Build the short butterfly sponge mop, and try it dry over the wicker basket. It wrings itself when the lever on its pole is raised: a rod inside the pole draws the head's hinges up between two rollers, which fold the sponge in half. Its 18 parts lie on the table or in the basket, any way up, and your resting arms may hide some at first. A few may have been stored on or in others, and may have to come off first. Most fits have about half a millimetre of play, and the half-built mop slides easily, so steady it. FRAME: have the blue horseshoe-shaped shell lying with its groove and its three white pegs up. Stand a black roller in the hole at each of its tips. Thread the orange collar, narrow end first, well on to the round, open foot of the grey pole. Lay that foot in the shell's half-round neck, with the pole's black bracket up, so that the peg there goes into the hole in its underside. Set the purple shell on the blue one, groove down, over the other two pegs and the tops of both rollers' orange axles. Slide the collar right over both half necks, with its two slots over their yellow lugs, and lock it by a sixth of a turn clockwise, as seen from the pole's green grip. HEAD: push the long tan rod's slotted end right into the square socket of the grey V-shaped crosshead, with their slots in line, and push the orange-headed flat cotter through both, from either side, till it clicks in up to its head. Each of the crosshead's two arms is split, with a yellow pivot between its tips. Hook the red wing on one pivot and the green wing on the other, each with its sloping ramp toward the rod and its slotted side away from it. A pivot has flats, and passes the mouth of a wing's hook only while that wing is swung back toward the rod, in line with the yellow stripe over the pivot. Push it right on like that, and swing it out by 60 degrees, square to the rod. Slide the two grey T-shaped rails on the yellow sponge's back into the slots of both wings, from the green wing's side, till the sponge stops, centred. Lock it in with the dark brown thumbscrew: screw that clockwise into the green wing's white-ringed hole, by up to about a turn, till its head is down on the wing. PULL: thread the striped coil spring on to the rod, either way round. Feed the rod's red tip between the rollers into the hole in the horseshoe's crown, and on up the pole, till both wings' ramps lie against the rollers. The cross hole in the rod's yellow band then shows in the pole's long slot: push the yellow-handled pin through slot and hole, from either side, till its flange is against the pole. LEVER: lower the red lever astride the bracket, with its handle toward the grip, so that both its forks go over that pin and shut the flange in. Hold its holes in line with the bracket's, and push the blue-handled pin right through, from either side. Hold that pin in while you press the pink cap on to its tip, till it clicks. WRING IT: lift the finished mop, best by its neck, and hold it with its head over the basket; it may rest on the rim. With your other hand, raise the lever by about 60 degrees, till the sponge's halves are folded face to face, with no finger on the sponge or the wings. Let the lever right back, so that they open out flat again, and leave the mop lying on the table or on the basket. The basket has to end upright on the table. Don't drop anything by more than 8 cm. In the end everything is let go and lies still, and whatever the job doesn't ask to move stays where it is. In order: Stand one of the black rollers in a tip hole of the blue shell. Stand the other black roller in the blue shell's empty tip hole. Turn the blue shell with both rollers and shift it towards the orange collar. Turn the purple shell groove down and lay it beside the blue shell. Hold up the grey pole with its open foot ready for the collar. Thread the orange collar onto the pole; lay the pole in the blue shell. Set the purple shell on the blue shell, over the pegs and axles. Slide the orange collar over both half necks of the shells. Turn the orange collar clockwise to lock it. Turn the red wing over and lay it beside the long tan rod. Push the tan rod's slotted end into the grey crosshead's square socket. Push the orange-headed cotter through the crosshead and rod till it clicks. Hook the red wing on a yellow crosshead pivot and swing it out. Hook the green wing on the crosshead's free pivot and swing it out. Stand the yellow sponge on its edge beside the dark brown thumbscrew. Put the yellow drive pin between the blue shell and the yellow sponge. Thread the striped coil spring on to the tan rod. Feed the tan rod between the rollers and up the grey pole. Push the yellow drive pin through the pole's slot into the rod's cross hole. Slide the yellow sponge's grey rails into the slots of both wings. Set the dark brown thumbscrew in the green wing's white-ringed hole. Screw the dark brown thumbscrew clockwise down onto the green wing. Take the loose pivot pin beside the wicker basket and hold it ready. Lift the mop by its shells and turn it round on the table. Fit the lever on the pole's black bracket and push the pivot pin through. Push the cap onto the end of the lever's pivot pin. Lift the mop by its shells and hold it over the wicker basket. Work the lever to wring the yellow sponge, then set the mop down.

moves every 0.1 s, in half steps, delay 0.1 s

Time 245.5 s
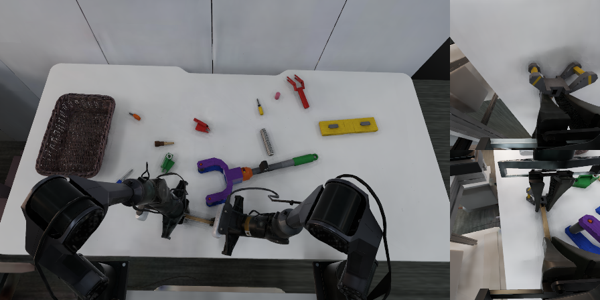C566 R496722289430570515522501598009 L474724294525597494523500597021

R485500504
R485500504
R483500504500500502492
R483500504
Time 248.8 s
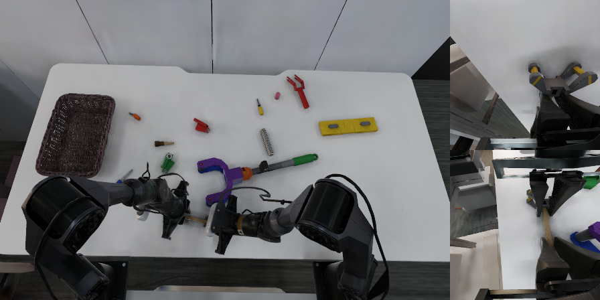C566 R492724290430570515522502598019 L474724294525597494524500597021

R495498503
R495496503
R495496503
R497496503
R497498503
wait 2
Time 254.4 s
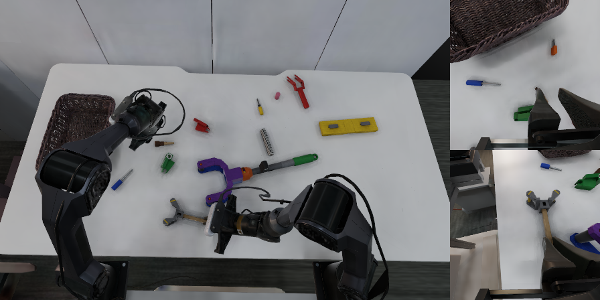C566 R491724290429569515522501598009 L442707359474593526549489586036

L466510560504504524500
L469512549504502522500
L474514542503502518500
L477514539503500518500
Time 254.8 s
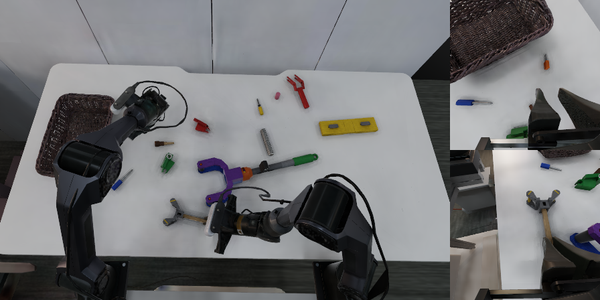C566 R491724290429569515522501598009 L437709368464589529552493585036

L478514535502500516500
L481510530502500514500
L484508525501500510500
L487506520500500508500
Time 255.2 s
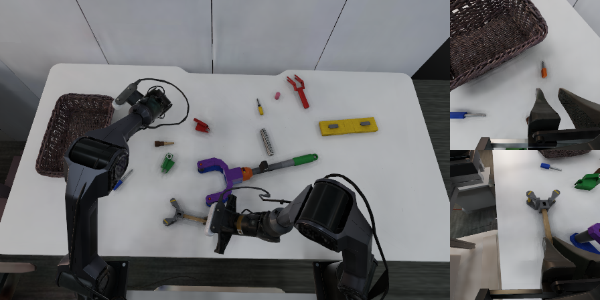C566 R491724290429569515522501598009 L435711373459586531554495584036

L486506518500500508500
L486506518501500510500
L488506518501500510500
L489504513500500508500
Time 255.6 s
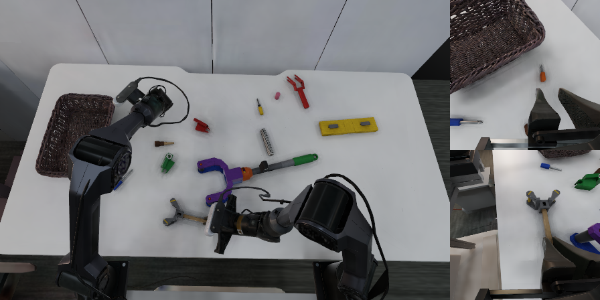C566 R491724290429569515522501598009 L433713375456584531554497584036

L492502508
L495500505
L495498505
L495498503
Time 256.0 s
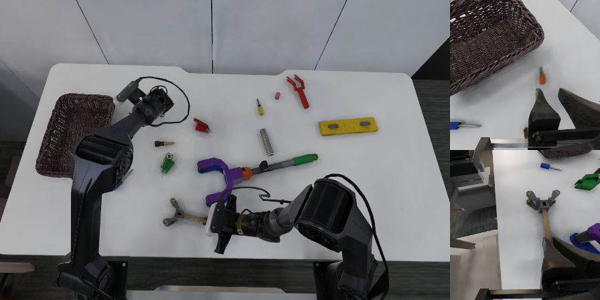C566 R491724290429569515522501598009 L433713376455584531554498584036

L497500503
hold
hold
hold
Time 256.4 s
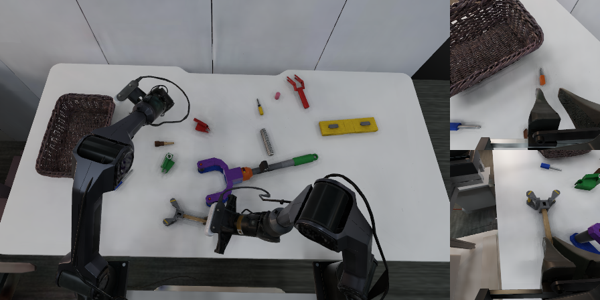C566 R491724290429569515522501598009 L432713377454583531554498584036

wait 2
L488518509
L479532516496500501500
L475536517
L479534516
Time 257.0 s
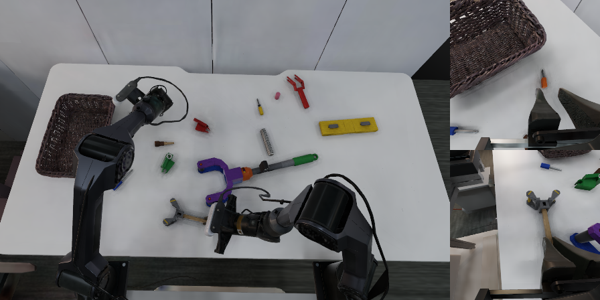C566 R491724290429569515522501598009 L430716378453583530553500585036

L487528516500504500500
L492524517
L497516513
L497512511
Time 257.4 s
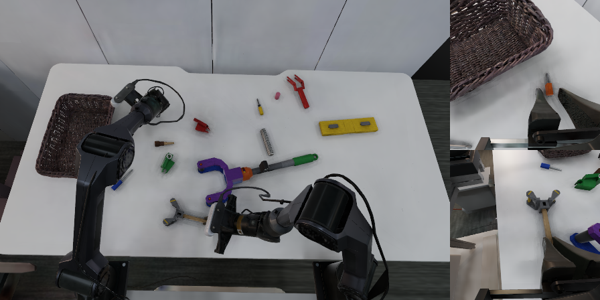C566 R491724290429569515522501598009 L427721379452583528553501585036

L497512511
L497514511
L497514511
L497514511
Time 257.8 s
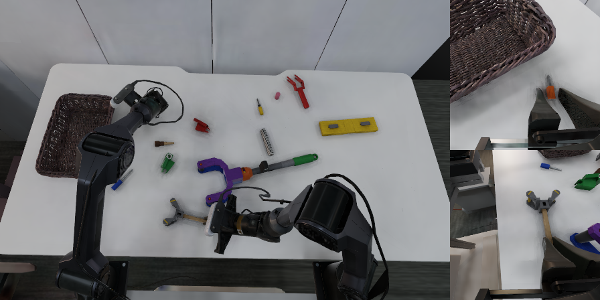C566 R491724290429569515522501598009 L425723380452583529553501585036

L501508510
L502504508
L504502507
L504500507
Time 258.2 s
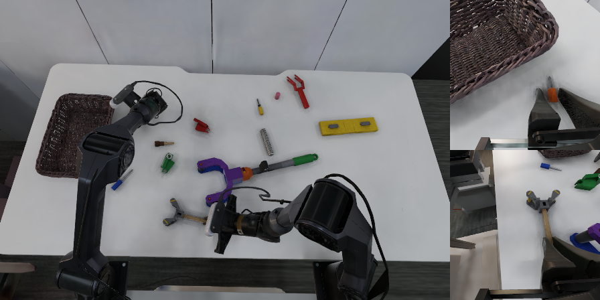C566 R491724290429569515522501598009 L425725380452583529553501585036

L503500505
L503500505
L503500503
hold
hold
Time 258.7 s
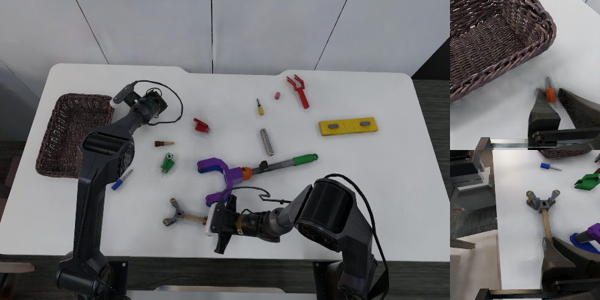C566 R491724290429569515522501598009 L425725381453583530554500584036

hold
L500500500498500500465
L500500500498500500465
L500500500500500500481
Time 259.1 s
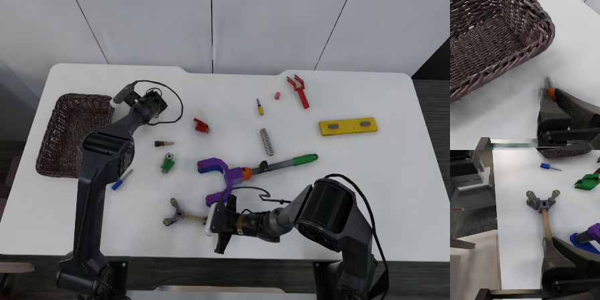C566 R491724290429569515522501598009 L425725382453583530555500584015

L500500498500498500492
L500502498500498500492
L500502498500500500492
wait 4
L501474496
L502446493498500499492
L523442455487500483492
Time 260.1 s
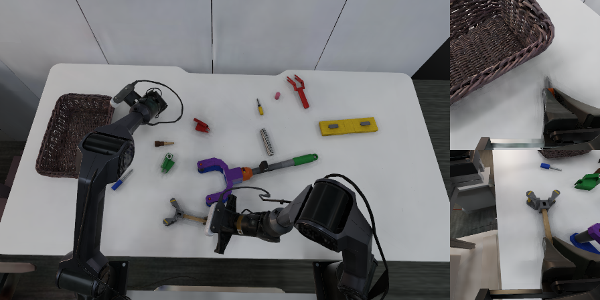C566 R491724290429569515522501598009 L425724381453583530555501584009

L546446416475498467492
L562464387470498454492
L568476373466498449492
L570480370468498446492
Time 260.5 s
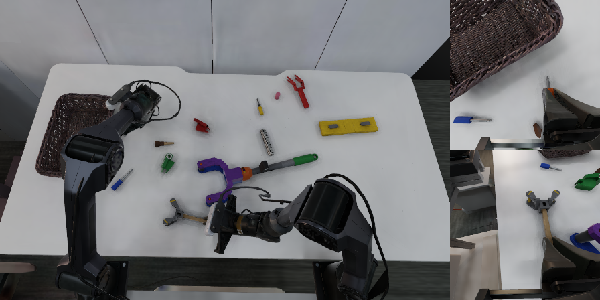C566 R491724290429569515522501598009 L432716368468593519554502584009

L572478370470496446492
L574476371471494443492
L574476371473492443492
L577474373474490441492
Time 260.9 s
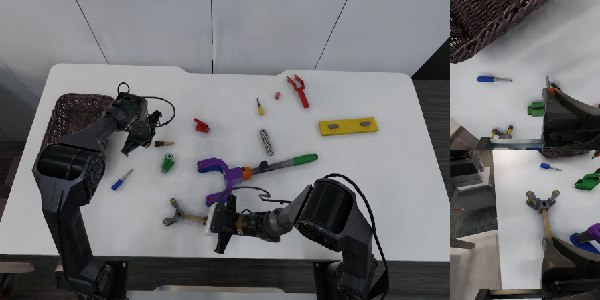C566 R491724290429569515522501598009 L442713347496600501551501586009

L577474373474488441492
L577472373476486440492
L577470375478482440492
L578470377479478441492
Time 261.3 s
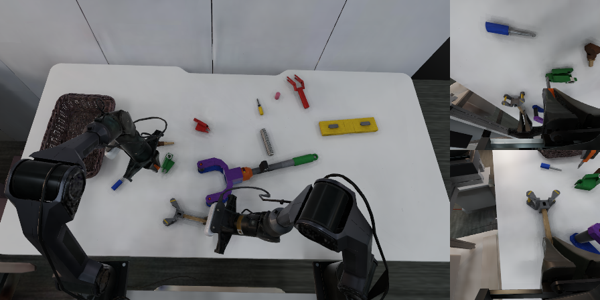C566 R491724290429569515522501598009 L454709322532594486542500591009

L578468379481476443492
L577468381482474447492
L575468384485474448492
L556490420491480463492
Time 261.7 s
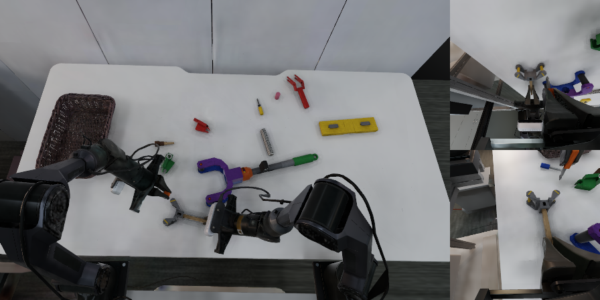C566 R491724290429569515522501598009 L464706303556581482530501595009

L538514455495486474492
L520514489501492487492
L509510502502496493492
L505504505
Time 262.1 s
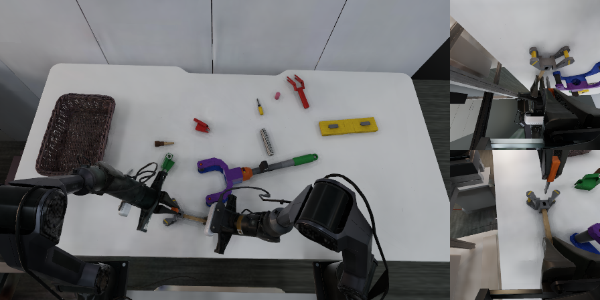C566 R491724290429569515522501598009 L470707294567572483524500597009

L505502503
L505502503
L505500503
L502500501
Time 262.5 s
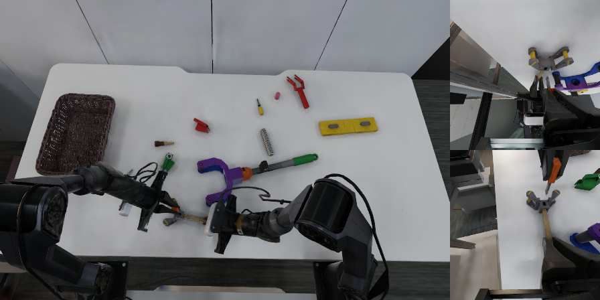C566 R491724290429569515522501598009 L470707295568572484523500597009

hold
hold
hold
L502506500
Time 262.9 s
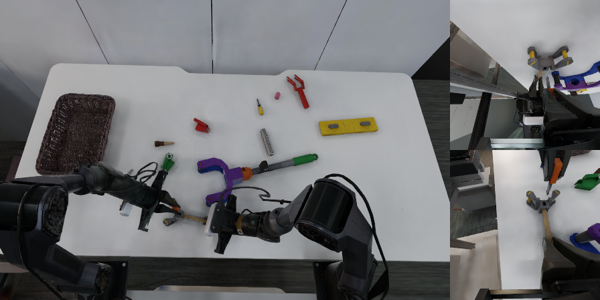C566 R491724290429569515522501598009 L470707295568571484523500597009

L502512500
L502510500
L502512500
L502514500
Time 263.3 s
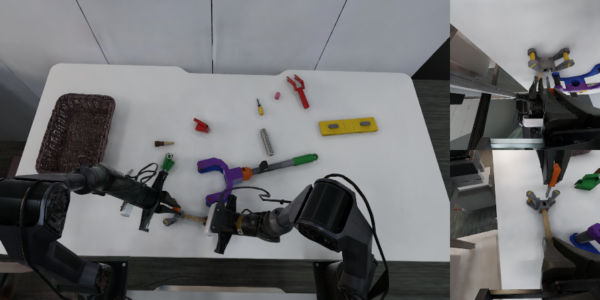C566 R491724290429569515522501598009 L470708295569571484522500597009

L500512500500500498492
L502512501
L502514501
L502510500
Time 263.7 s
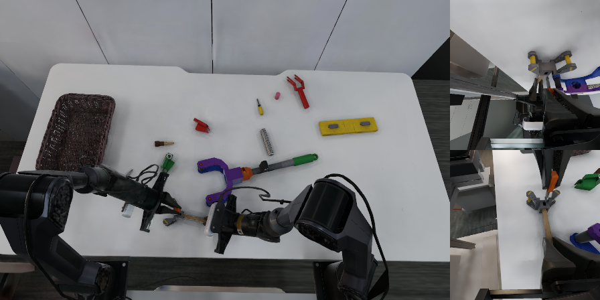C566 R491724290429569515522501598009 L471711295569570484522500597009

L500506500
hold
hold
hold
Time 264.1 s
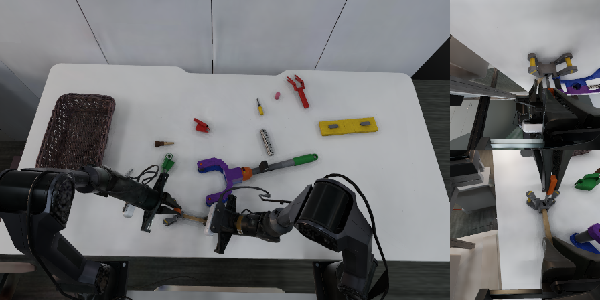C566 R491724290429569515522501598009 L471711295569570484522500597009

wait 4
L502502500
L501504498
L500506498
L500508500
L500508500
